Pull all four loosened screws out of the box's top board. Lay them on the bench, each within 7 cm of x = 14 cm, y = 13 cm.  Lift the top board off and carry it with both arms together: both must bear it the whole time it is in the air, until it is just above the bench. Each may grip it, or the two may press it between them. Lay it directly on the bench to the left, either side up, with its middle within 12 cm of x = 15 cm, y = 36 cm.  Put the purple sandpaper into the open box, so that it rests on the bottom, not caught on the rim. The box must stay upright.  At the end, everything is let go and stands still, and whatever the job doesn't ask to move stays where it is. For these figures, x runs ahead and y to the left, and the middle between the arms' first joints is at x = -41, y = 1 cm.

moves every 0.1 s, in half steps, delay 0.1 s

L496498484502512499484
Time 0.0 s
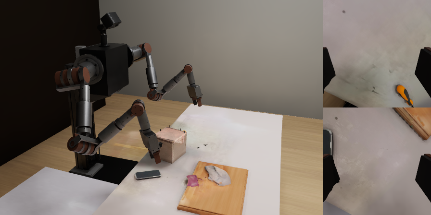C520 R491689581527596493532484407072e412665570 L568690787526596489531481407072e492671784

L493494469503524497484
L486488439504546494500
L480486418508562493500e507514530
L476486411508568493500e514514538
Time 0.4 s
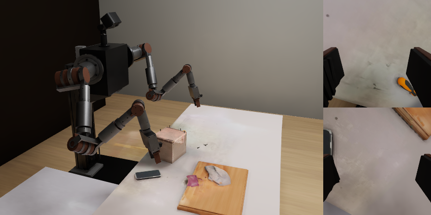C520 R491689581527596493532484407072e412665570 L566688776525595484504482402056e492671784

L473488414510570492500
L472486412509570490500
L468488414507568491500
L465490417508568493500e535498525
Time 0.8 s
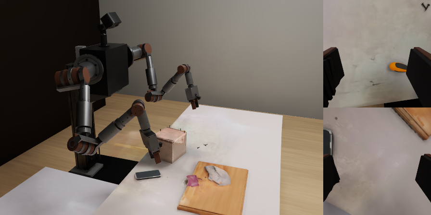C520 R491689581527596493532484407072e412665570 L560685757522595476453489413056e494673789

L464490420510570492500e545494530
L463492424509570490500
L461492423507568491500
L453494419506568493500
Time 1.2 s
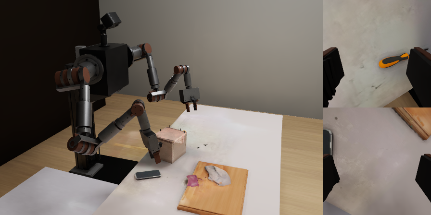C520 R491689581527596493532484407072e412665570 L551684740513595472414497449056e501671792

L447494415505568496500e545474496
L440494413506568498500e551470494
L437496417506570498500
L431498417504570499500
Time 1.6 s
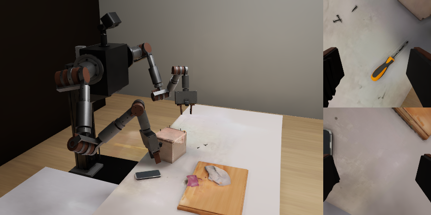C520 R491689581527596493532484407072e412665570 L539683721500596472400500499056e509666789

L428500420504570499500
L434500431504562499500e534460470
L440500441501552497500e533460475
L462502465503536497500
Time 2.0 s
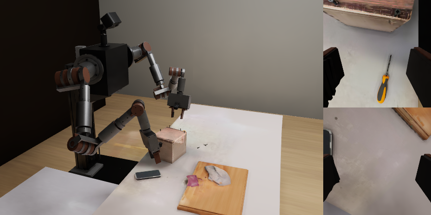C520 R491689581527596493532484407072e412665570 L523683704486596476412499547056e514659781

L477504479504520499500
L492502490502508499500
Le513494506
Le512496508
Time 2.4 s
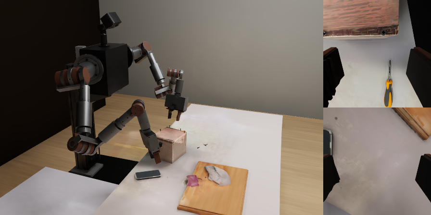C520 R491689581527596493532484407072e412665570 L518683700483596479419499559056e516655779

L505500502
hold
L503502501
L504502500
L505502502
L503500503
L494508496499500498470
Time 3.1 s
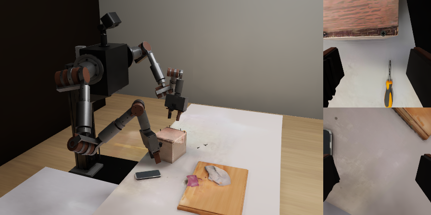C520 R491689581527596493532484407072e412665570 L518683700483596479420499559056e517655779

L485514488499498498470
L477524483501498497489
L468532478e502500499
L475534486e511498507
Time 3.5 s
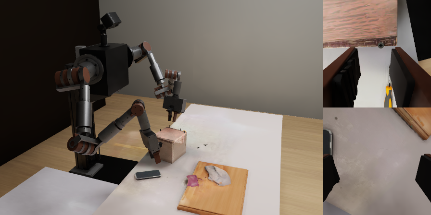C520 R491689581527596493532484407072e412665570 L514686697484596478420500559026e515656779

L492532496
L500528500
L503524501
L503512501502500499474e511496507
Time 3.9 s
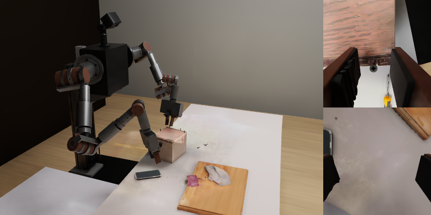C520 R491689581527596493532484407072e412665570 L511692695484596478420500560026e516656780

L503504501502500499474e513492506
L505502502501498497493
L505502502501498497494
L504500500500500500494
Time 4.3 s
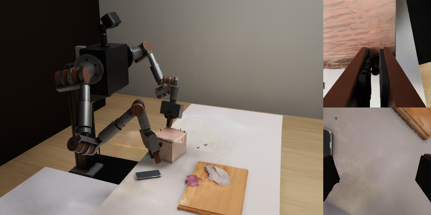C520 R491689581527596493532484407072e412665570 L511693695483596479420499559007e517656780

L504500500
L502494499
L501488497
L501474497
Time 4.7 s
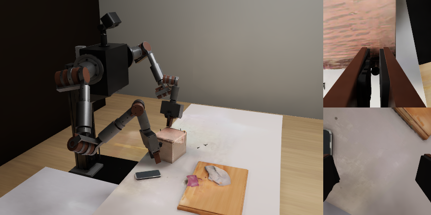C520 R491689581527596493532484407072e412665570 L511693695483596478420499560007e517655780

L504462500
L504464500e521476494
L504470500e522476496
L507484502
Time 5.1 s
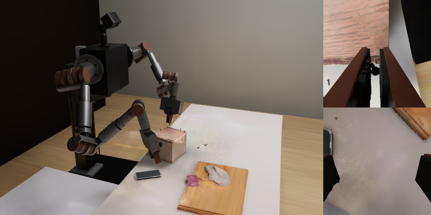C520 R491689581527596493532484407072e412665570 L511685695483596478420499560007e519652779

L504496500
hold
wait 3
L518500498
L537498497
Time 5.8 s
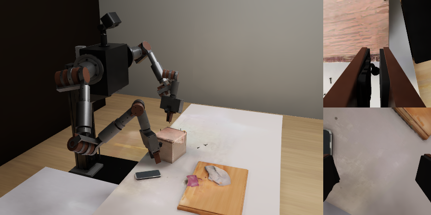C520 R491689581527596493532484407072e412665570 L511684695483596479420499560007e521650778

L577494495
L609492489
L626502490
L631512490
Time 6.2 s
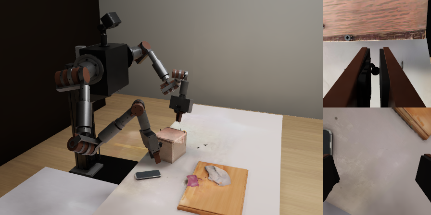C520 R491689581527596493532484407072e412665570 L529684693483596479420500560007e527644779

L622540491494490502494
L611562489487480505494
L588592495477470513494
L569608496470462516494
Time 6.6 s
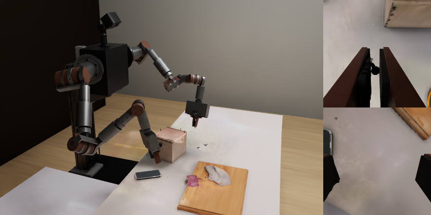C520 R491689581527596493532484407072e412665570 L554693690484594469414502552007e531639780

L546618502473464514494
L532614501475470513494
L518592502483480511494
L510572505492486507494
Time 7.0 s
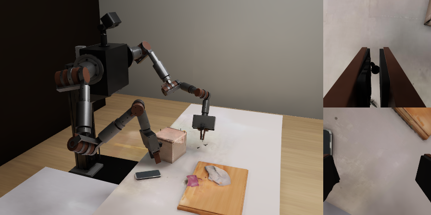C520 R491689581527596493532484407072e412665570 L565716690485584447404501529007e527650788

L504550500497494503494
L500534500
L498516501500500500520
L500504500500500500520
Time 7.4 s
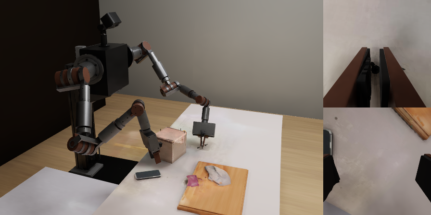C520 R491689581527596493532484407072e412665570 L565726690485582445403500525011e525652787

L500500500500500500511
hold
hold
hold
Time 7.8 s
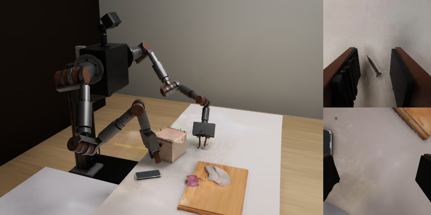C520 R491689581527596493532484407072e412665570 L565727690486582445403500525026e525652787

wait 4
L497486499
L496472500
L491438499
L487412499
L483394495
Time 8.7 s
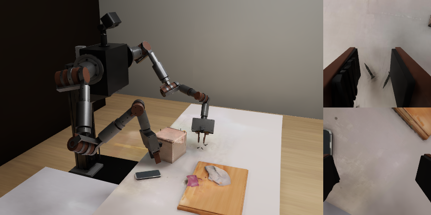C520 R491689581527596493532484407072e412665570 L563716689485581444403499525026e525653789

L482386496
L467390493
L453392489e492504490
L433414486512516491500e499480462
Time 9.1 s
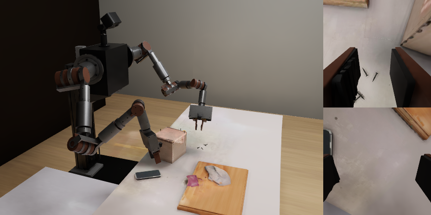C520 R491689581527596493532484407072e412665570 L557694688485582445403499525026e527652790

L419432483525532487500
L406456482532542484500
L398474478534546481500
L418504481527534486500
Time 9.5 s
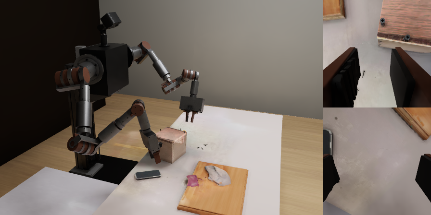C520 R491689581527596493532484407072e412665570 L539681686483592465412502547026e527644779

L442528487518522491500
L470530494509512495500
L490526497e508494505
L500514500e514492510
